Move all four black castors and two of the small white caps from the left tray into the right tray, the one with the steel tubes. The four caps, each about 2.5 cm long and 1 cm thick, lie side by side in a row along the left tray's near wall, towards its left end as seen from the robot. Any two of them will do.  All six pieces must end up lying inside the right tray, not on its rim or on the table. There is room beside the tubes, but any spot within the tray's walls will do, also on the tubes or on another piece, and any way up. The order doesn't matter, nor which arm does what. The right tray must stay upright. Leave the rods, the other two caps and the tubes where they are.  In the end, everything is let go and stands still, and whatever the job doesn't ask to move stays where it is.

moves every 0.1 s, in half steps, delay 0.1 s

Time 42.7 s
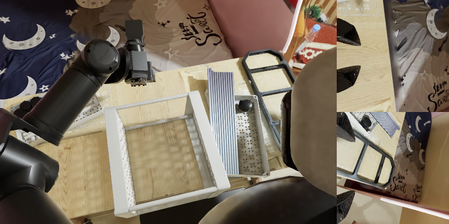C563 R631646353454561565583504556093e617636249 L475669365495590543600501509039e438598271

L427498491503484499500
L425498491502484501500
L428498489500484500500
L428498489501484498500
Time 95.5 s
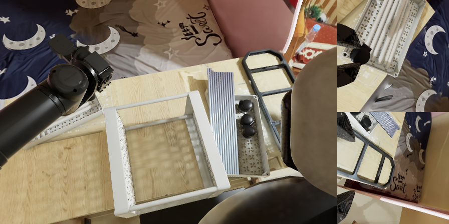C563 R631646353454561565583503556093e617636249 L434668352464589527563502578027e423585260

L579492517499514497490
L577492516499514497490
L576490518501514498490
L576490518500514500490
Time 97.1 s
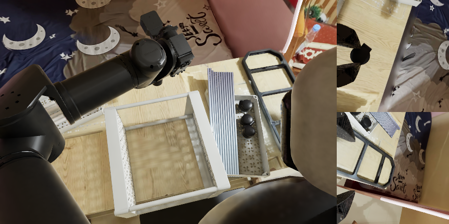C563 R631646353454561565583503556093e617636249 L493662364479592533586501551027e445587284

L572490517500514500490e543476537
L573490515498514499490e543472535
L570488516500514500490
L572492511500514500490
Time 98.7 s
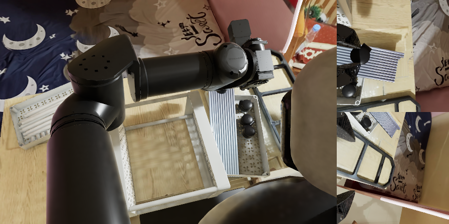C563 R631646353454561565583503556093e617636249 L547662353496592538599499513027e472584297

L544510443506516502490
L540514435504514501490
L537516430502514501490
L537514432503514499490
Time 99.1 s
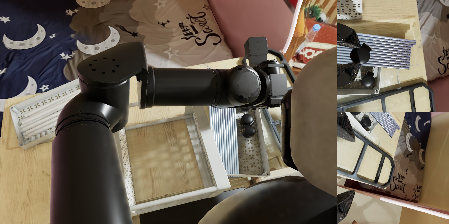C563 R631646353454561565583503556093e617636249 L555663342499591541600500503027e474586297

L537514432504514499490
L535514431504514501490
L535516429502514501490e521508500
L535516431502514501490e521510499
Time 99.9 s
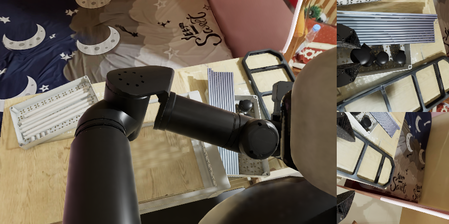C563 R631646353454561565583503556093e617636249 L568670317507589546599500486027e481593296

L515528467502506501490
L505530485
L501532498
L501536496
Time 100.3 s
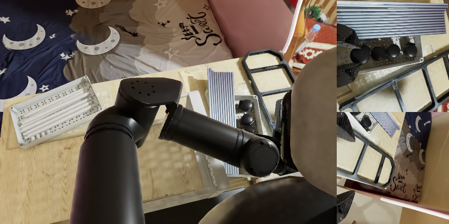C563 R631646353454561565583503556093e617636249 L571677311509588546598500482027e483597294

L503530497
L501524498
L501518498
L502516501e496522486
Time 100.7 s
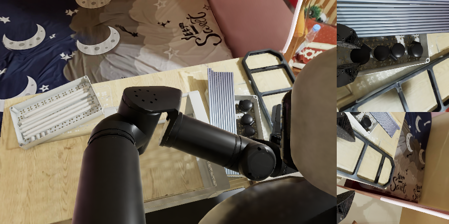C563 R631646353454561565583503556093e617636249 L571682311508588546598500483027e484601292

L503516499e497526484
L500516500
L499514502
L499508502
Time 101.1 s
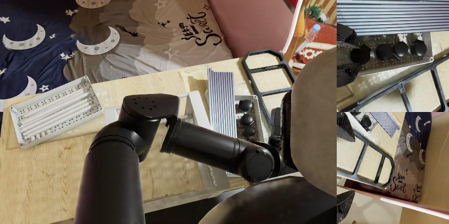C563 R631646353454561565583503556093e617636249 L571685310509588546598500482027e484604290

L499504502
hold
hold
L499502502500502500514
L501502504500502500514
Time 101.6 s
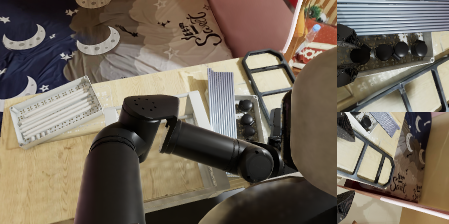C563 R631646353454561565583503556093e617636249 L571685310509588546598500482027e484605289

L499500504500502500512
L496500505502500501505
L497498503
hold
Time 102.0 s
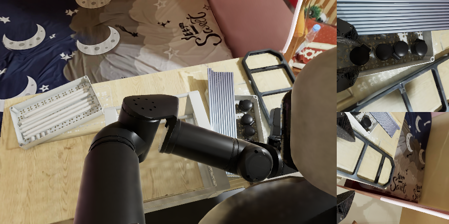C563 R631646353454561565583503556093e617636249 L571686311509588546598500481039e484604289

hold
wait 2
L499476502
L499454502
L500436513
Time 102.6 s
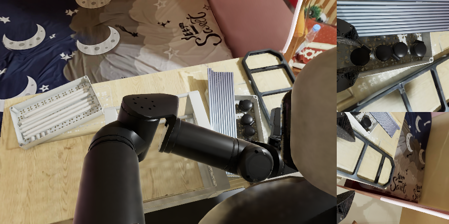C563 R631646353454561565583503556093e617636249 L571683310508588546598500481039e483603290

L495430523498498499500
L485442546e477476512
L481456559498494499500e475476511
L472472567498492499500
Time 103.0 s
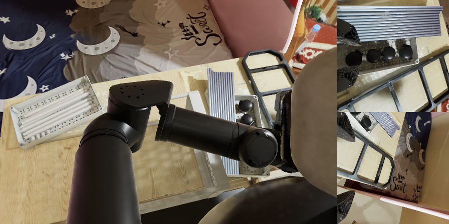C563 R631646353454561565583503556093e617636249 L569672315508589545598500482039e480598293

L472474573498492499500
L470480574497492501500
L472478575498492499500
L470478572498494499500
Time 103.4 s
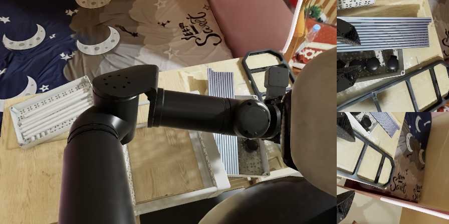C563 R631646353454561565583503556093e617636249 L564668328506590543599500487039e476593295

L466478573498494499494
L464478572498492499494
L463480570497492501495
L459480567497492501500
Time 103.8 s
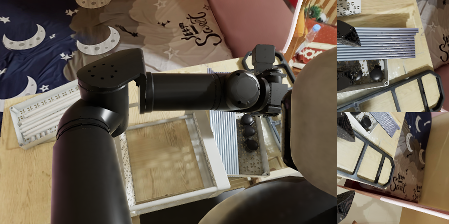C563 R631646353454561565583503556093e617636249 L557664341504591541600500491034e473587296

L454480563498490499500
L449482559496490499500
L444486551496492501500
L436486549496492501500
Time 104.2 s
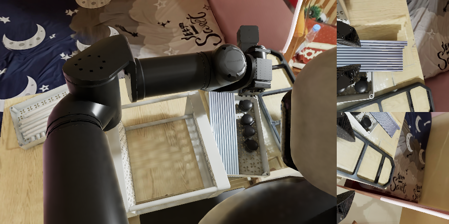C563 R631646353454561565583503556093e617636249 L548662352502592539600500496033e470583297

L436488542496490499500
L430488534496490499500
L427492523494492498500
L426494520494492498500
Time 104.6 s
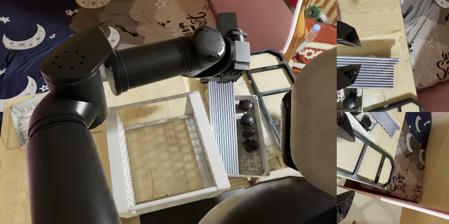C563 R631646353454561565583503556093e617636249 L536660359500593536600500501033e464580296

L425496511494490498500
L426498501494492498500
L425500497494494498500
L427502491494494498500
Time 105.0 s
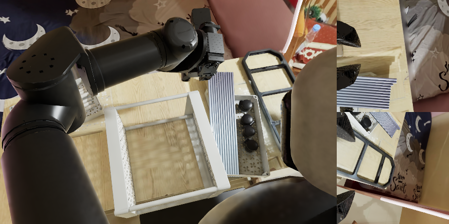C563 R631646353454561565583503556093e617636249 L520660360499595532600499507033e455578293

L428502487496492499500
L432504484496494499500
L431506480494494498500
L429506479494494498500
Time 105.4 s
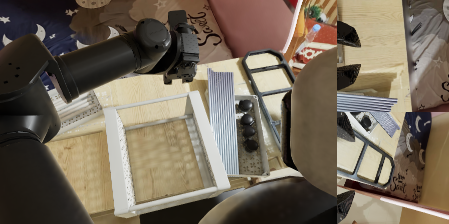C563 R631646353454561565583503556093e617636249 L506661358498596529599499511033e446577288

L428504481494494498500
L429504479494494498500
L429506479494494500500e463506465
L429508479494494500500e467510466
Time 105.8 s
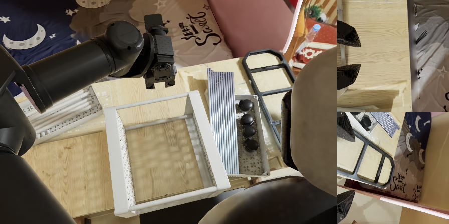C563 R631646353454561565583503556093e617636249 L492662354497597525599499515033e437576281

L430508482494492498500
L426508482494492498500
L428506481494494498500
L426506480494494498500
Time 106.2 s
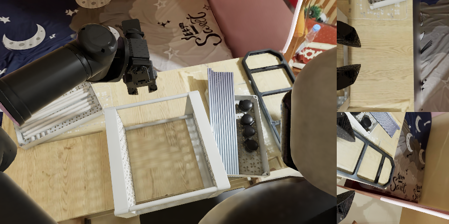C563 R631646353454561565583503556093e617636249 L478664350497598521598499519033e431577275

L426506482496492499500
L426506482496492499500
L426508480494494498500
L422506481494492500500e481506473
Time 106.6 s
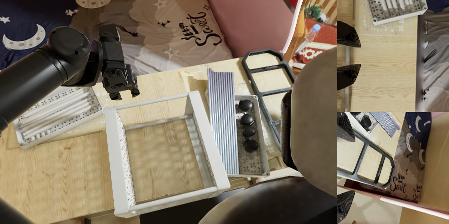C563 R631646353454561565583503556093e617636249 L464665346497598517597498523033e426575269

L422506481496492501500e483508474
L428508481496492499500
L426508480496492499500
L426508480496494499500
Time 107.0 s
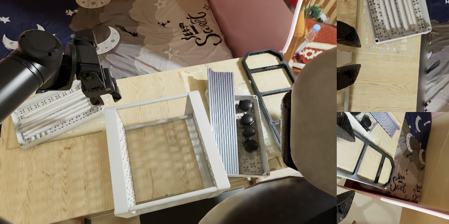C563 R631646353454561565583503556093e617636249 L450666342497599514596499527033e423576264

L425506480496494499500
L425506480496492499500
L425506480496492501500
L425506478497492501500
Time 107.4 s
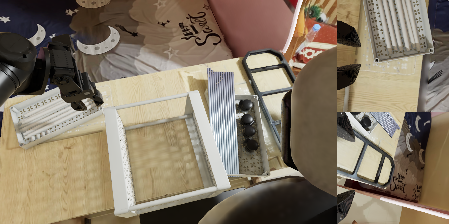C563 R631646353454561565583503556093e617636249 L436668338497599511595499531033e421575261

L427506479498492499500
L426508476498494499500
L427506479497494501500e497508491
L428506477497492501500e497508491
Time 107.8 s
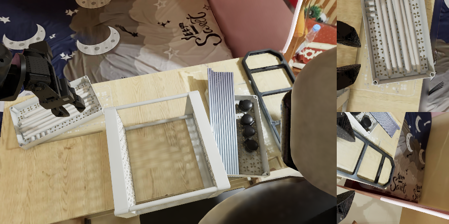C563 R631646353454561565583503556093e617636249 L421670333496599509594500534033e420574259

L431508478499492497500
L428508475501492498500
L428506475500492500500
L430504477500492500500
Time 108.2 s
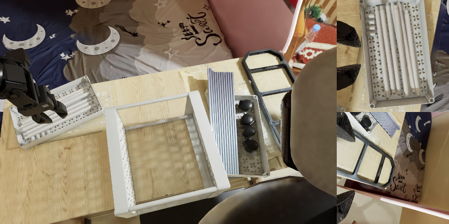C563 R631646353454561565583503556093e617636249 L407671328496600509592500538033e419575257

L431504478500492500500
L432506476500492500500
L459504485
L464506486
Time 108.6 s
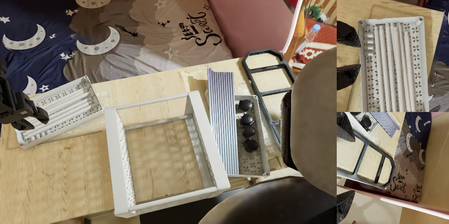C563 R631646353454561565583503556093e617636249 L394673324496600509590500543033e419574257

L466508487500498500500
L459510483
L478506491
L489512496500498500500
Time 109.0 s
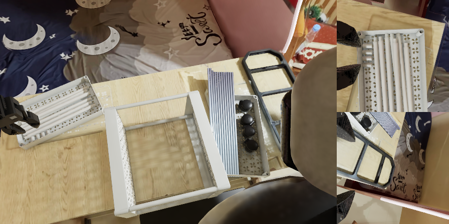C563 R631646353454561565583503556093e617636249 L387674321495600508590501544033e420574258

L492518499
L491522495
L494520494
L495518496
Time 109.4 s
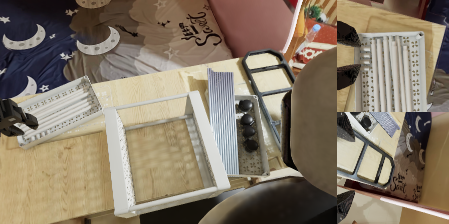C563 R631646353454561565583503556093e617636249 L385677321495599509590500545033e421575260

L495516496500498500500
L496516494
L497516495
L497510495
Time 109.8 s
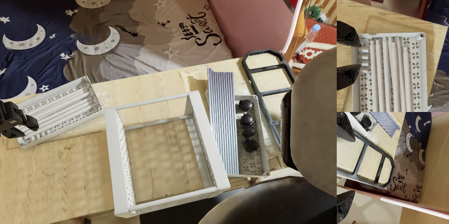C563 R631646353454561565583503556093e617636249 L384680321495599509589500545033e421576260

L501506498
hold
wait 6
L498506499
L497512497
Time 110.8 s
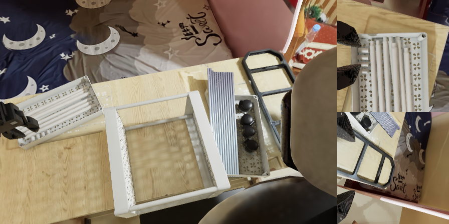C563 R631646353454561565583503556093e617636249 L384681320495599509589500545033e421577261

L497512497
L497512497
L499514497
L499514497500498500500
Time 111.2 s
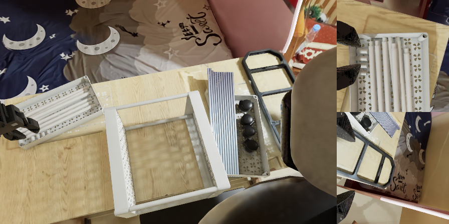C563 R631646353454561565583503556093e617636249 L383683320495599509589500545033e422578262

L497512497
L499512497
L499512497
L499514497
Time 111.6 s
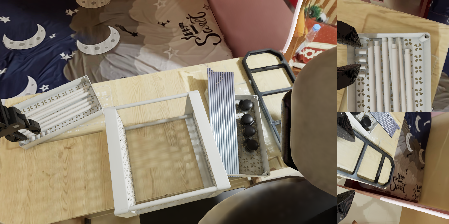C563 R631646353454561565583503556093e617636249 L383686319495599509589500546033e423579262

L498514499
L501512498
L501512498
L500512500
